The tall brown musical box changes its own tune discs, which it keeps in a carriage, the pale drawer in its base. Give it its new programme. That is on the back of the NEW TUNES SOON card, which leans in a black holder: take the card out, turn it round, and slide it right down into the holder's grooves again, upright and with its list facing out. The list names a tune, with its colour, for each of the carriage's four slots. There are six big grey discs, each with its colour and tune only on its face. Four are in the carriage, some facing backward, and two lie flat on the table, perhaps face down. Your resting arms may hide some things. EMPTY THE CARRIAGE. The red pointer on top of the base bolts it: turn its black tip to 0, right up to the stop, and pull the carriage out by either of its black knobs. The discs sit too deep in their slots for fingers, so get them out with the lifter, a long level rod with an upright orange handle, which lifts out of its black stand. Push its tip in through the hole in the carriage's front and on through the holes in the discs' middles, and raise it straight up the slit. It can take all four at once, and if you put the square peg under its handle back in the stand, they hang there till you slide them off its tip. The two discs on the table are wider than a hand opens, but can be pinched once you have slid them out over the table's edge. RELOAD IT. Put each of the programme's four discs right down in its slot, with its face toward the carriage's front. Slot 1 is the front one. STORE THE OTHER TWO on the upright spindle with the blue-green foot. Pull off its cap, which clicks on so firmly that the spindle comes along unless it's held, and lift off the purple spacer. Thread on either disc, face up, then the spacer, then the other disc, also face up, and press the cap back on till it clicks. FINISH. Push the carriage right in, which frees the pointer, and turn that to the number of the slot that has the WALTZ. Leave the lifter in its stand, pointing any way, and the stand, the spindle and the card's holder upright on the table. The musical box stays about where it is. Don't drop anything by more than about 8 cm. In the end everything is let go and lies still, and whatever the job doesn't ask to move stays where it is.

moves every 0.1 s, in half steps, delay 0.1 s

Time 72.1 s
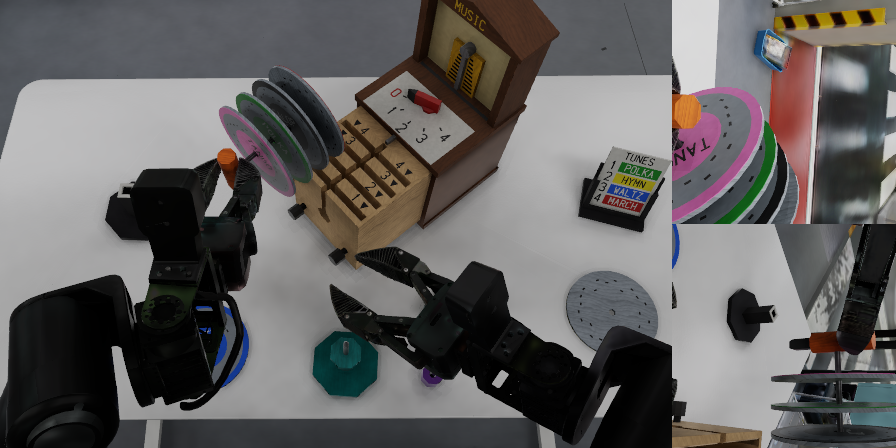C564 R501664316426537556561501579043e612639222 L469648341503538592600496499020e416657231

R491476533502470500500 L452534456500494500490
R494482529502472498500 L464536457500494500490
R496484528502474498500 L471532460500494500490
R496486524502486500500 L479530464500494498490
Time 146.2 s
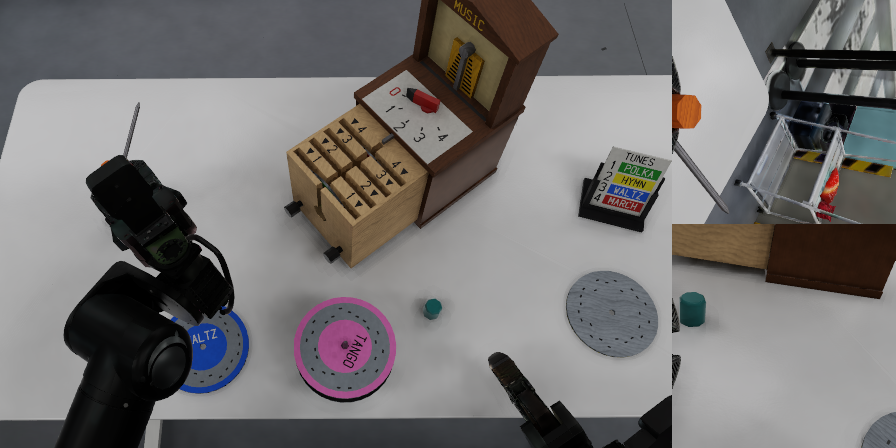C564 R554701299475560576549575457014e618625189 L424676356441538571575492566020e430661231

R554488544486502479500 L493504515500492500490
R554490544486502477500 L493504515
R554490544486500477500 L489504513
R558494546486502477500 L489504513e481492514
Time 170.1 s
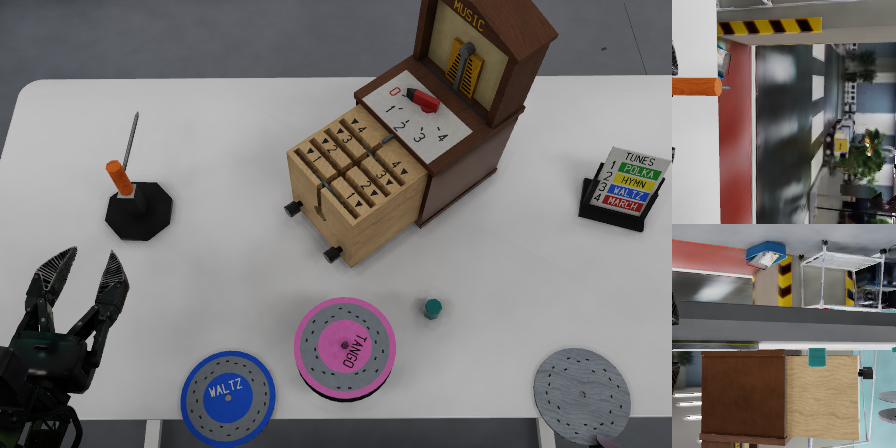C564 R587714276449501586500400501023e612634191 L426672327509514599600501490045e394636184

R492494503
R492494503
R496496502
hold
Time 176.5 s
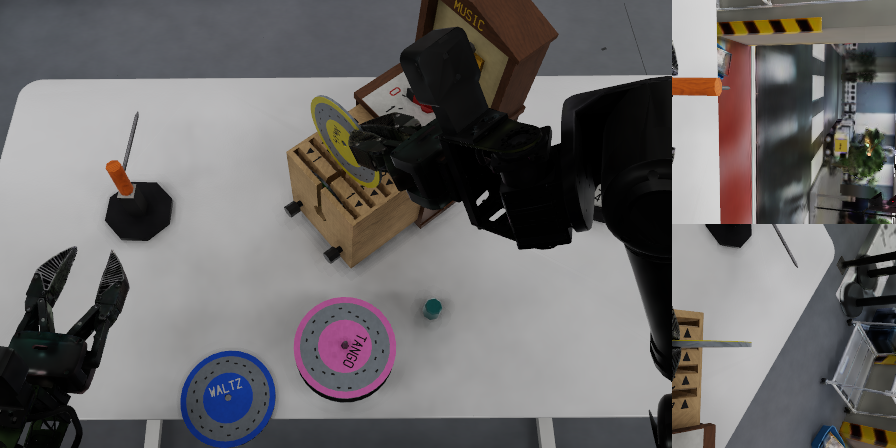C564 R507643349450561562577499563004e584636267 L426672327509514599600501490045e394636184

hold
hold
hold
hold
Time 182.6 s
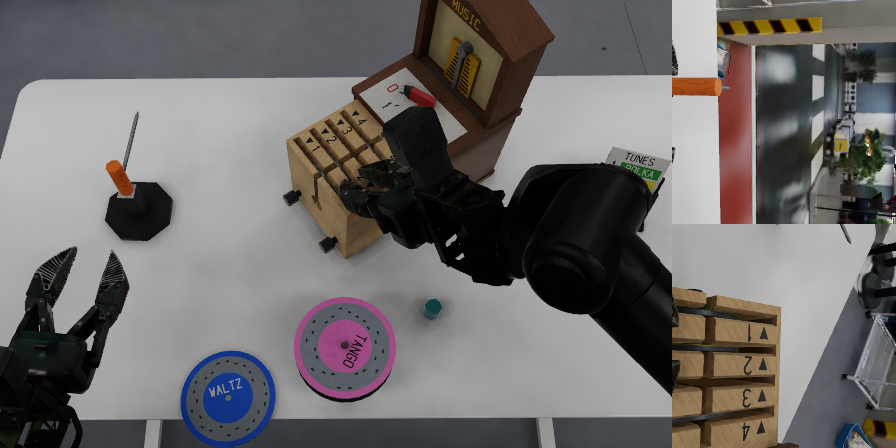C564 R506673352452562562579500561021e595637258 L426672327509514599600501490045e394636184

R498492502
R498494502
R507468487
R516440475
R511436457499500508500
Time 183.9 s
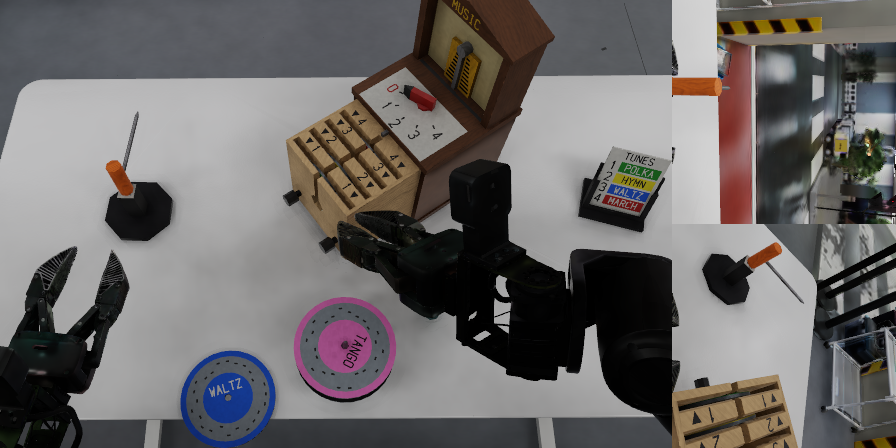C564 R503658326440550562580533551021e603645236 L426672327509514599600501490045e394636184

R478506424490508529500
R476514422488506527500
R476518424488508527500
R474520426488508529500
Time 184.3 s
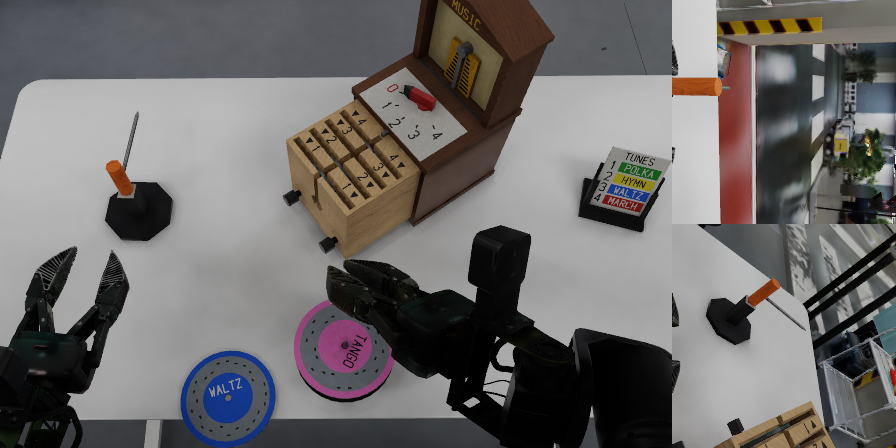C564 R500660313435543563575551543021e602649217 L426672327509514599600501490045e394636184

R472526424488506529500
R474532428488506529500
R472534426486508529500
R472538428486508529500
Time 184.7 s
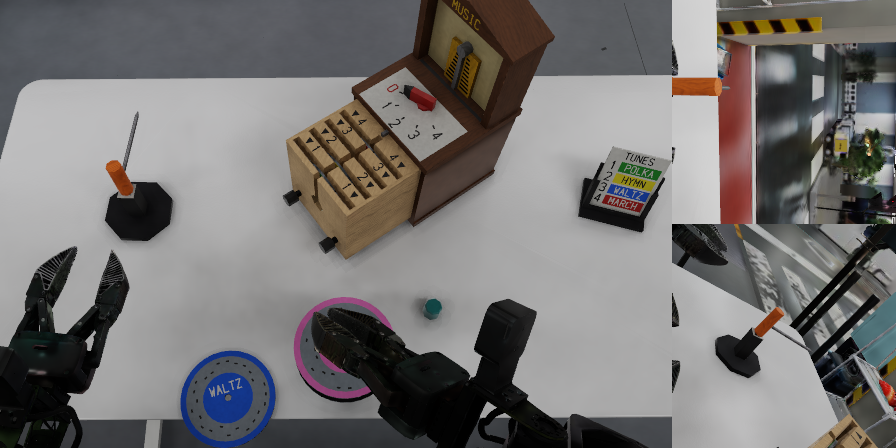C564 R495665301431533565565568535021e598648197 L426672327509514599600501490045e394636184

R472542430486508529500
R477554436484508527500
R475556436484508527500
R477558440484508527500
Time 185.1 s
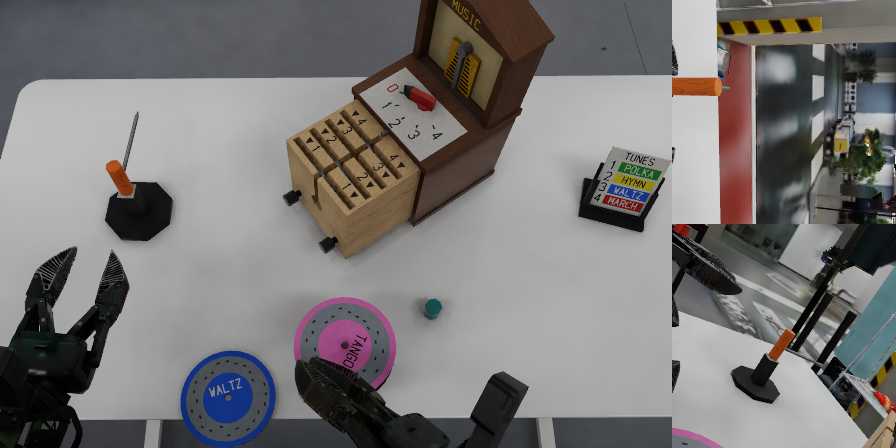C564 R490671289429522567551582526021e592645181 L426672327509514599600501490045e394636184

R475560442484508527500
R476564448486508525500
R476566450486508525500
R476570456486508527500
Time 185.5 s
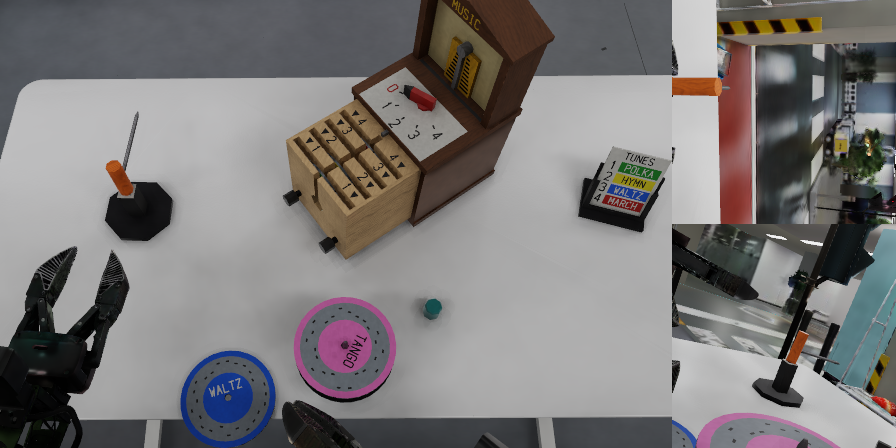C564 R486680279429513570534592517021e585643171 L426672327509514599600501490045e394636184

R477572462486508527500
R480574470486508527500
R480572478486508527500
R483566485488508525500
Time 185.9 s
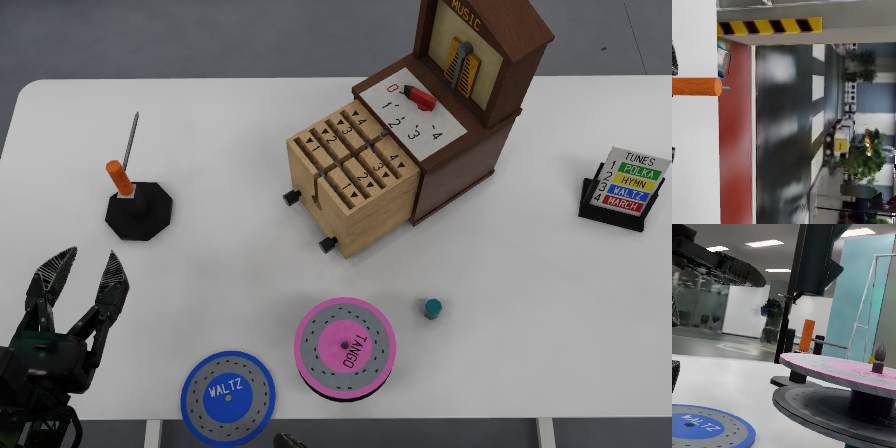C564 R482693272432505573515599508021e575645169 L426672327509514599600501490045e394636184

R485558489488508525500
R487548493491506519500e484524529
R487544493495502508500e497522532
R487536491
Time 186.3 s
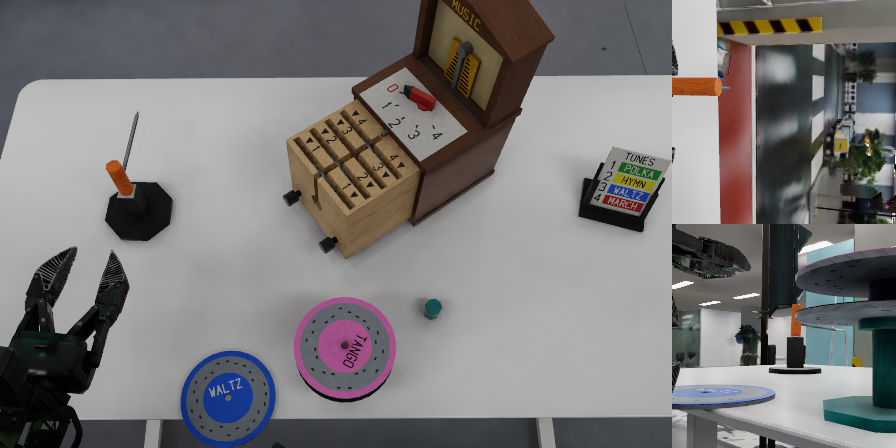C564 R480703271436499577500600501021e569649172 L426672327509514599600501490045e394636184

R491532491
R491526493
R492522495e506512522
R494520494e510514525
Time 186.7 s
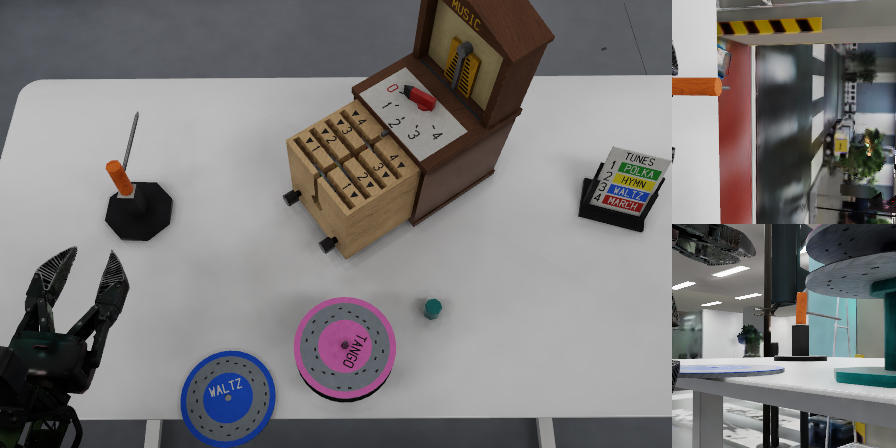C564 R479708270436499577500600500021e568652176 L426672327509514599600501490045e394636184

R491520491
R493520493
R496518494
R496512496
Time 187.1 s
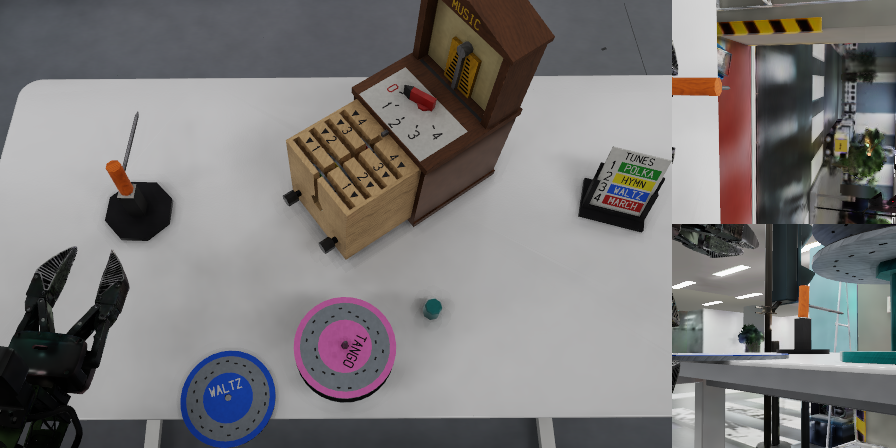C564 R478711270435499576500600501021e568653179 L426672327509514599600501490045e394636184

R496514494e510508519
R496514494e510510523
R495512490
R498508494
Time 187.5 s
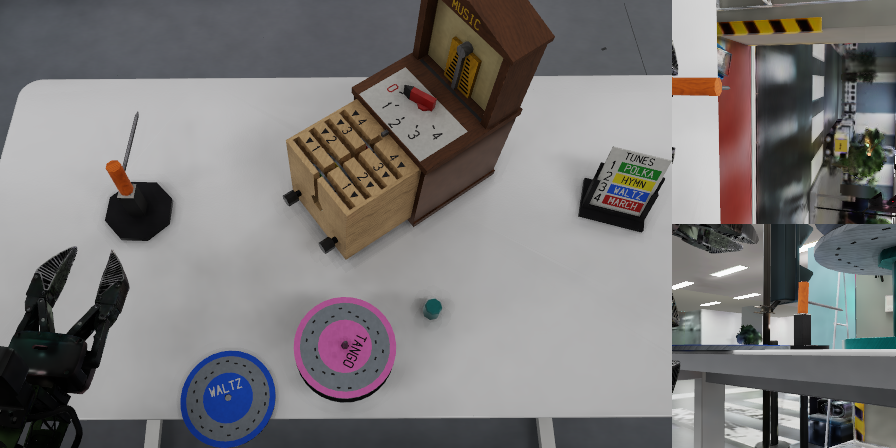C564 R477713270436499576500600501021e569655181 L426672327509514599600501490045e394636184

R500506496
R500506496
R500504496
R500504496
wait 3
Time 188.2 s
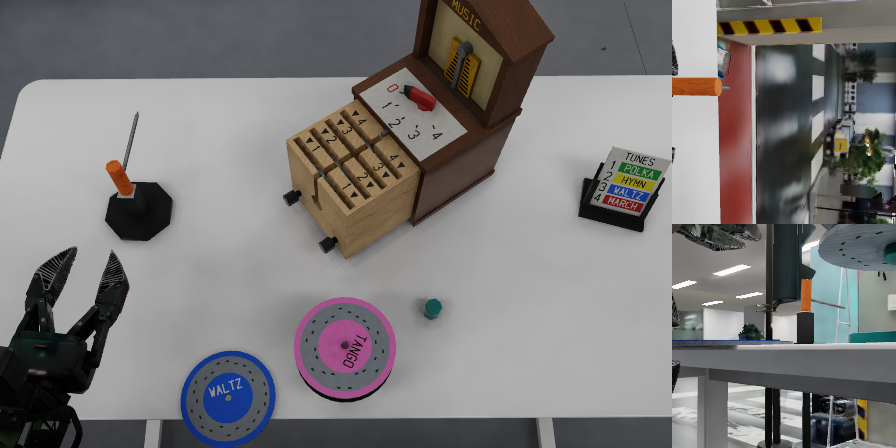C564 R477714269435500576500600500021e569655182 L426672327509514599600501490045e394636184

hold
R493500509
R485500517
R482498522
R481498518
R483500513
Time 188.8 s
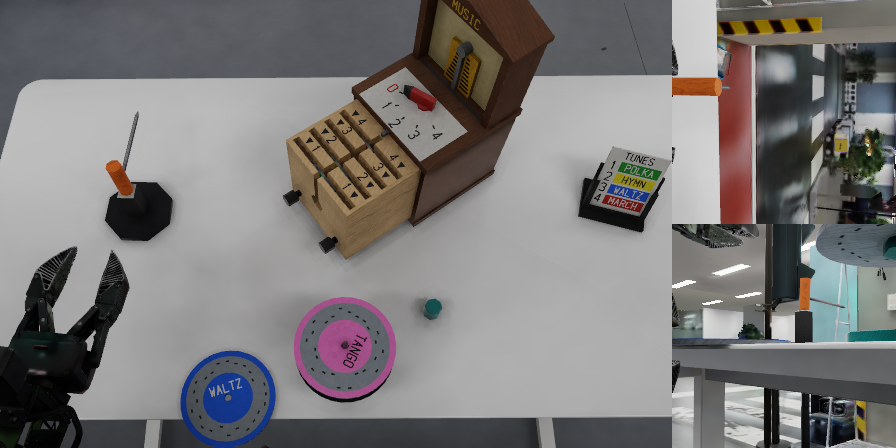C564 R475714272435500576500600500021e568656184 L426672327509514599600501490045e394636184

R485500513e502510524
R485500511e506510526
R487498509
R489500509
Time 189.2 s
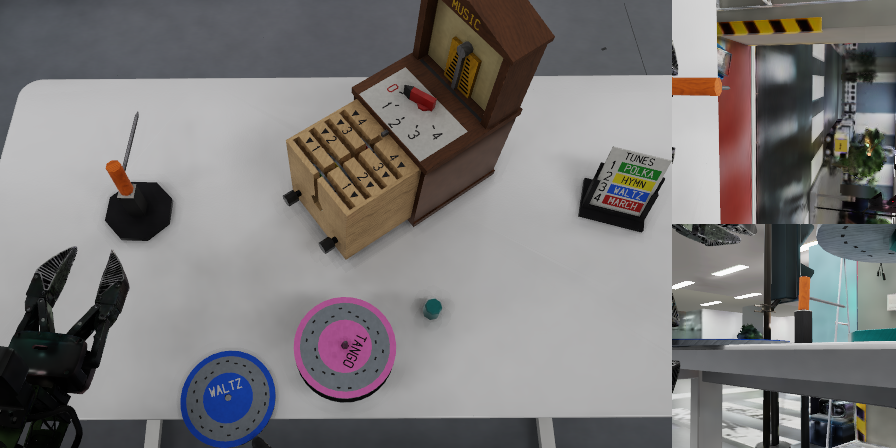C564 R472714275435499576500600500021e567658187 L426672327509514599600501490045e394636184

R491502511
R487500511
R487500511
R491498507e503506518
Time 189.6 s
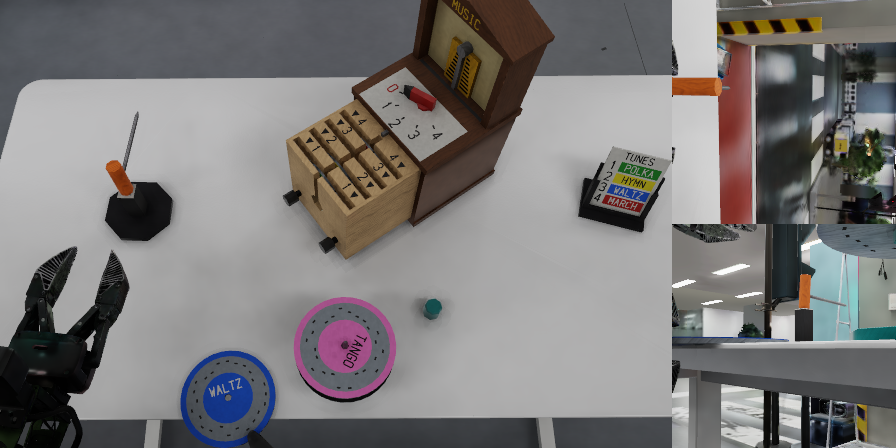C564 R471714277435500576500600501021e566658189 L426672327509514599600501490045e394636184

R494500502e507504515
R496500498
hold
hold
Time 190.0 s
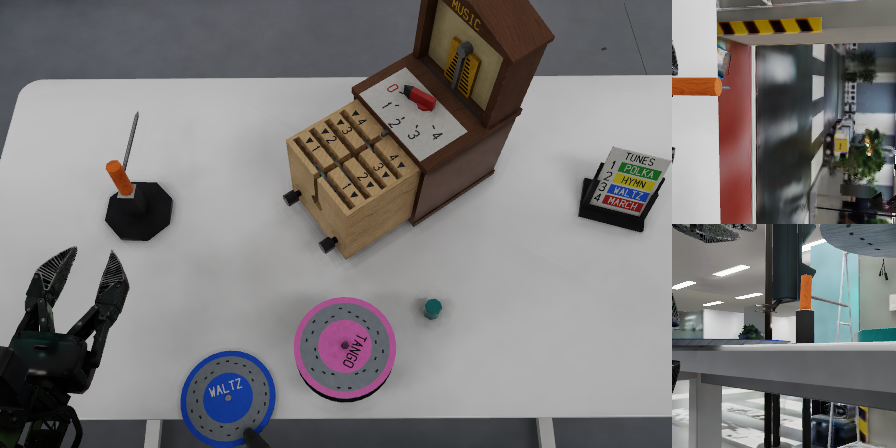C564 R470714277435499576500600501021e567659191 L426672327509514599600501490045e394636184

hold
R500500500498502500479
R500500500498502500479
R498498500500500502486
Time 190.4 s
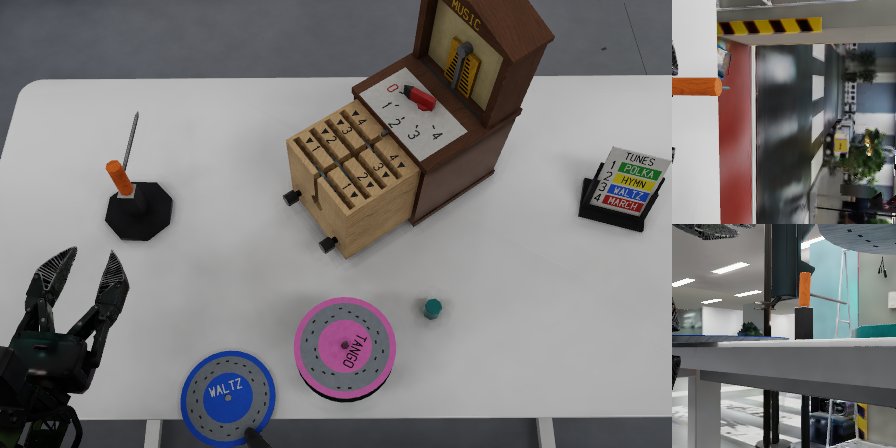C564 R470714277435500576500600500009e567659191 L426672327509514599600501490045e394636184

hold
hold
hold
R502478500
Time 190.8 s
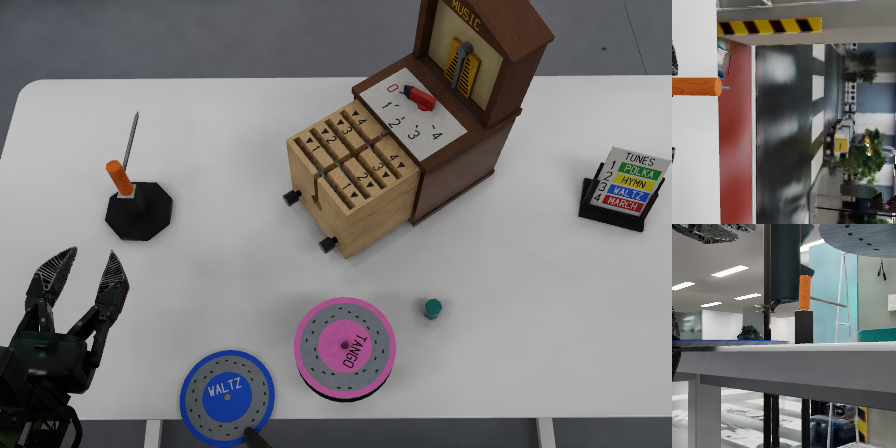C564 R469714277435499576499600500004e567659191 L426672327509514599600501490045e394636184

R502452500
R508422503503496490497
R513402509507492483497
R525382514508488479497
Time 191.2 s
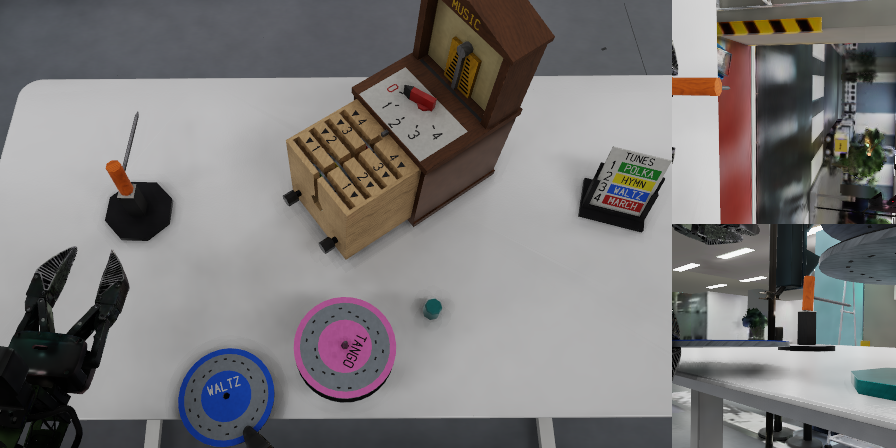C564 R471707278434505575507600499004e574657188 L426672327509514599600501490045e394636184

R529374514508486475497
R532366522510484475497
R534368529510486475497
R538374545512486473497
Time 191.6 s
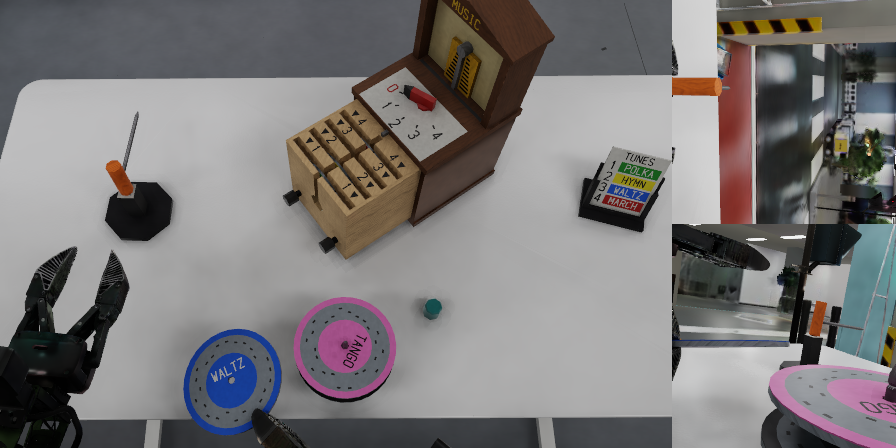C564 R477687280429518568527596502004e591651191 L426672327509514599600501490045e394636184

R536378553512484475497
R535394557512484475497
R530410554512484473497
R526422552512484473497e530484578
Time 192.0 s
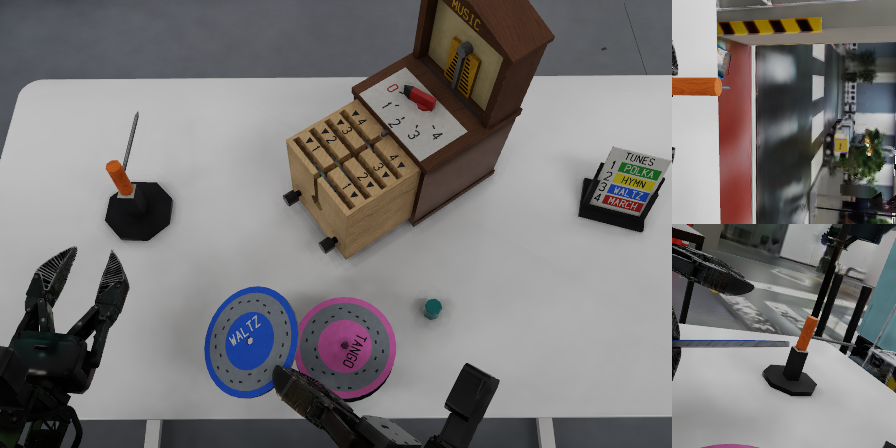C564 R484670289428532561546588509004e604646204 L426672327509514599600501490045e394636184

R524424554514484473497e522486580
R525428558514486473497
R523430556514486473497
R523432556514484473497
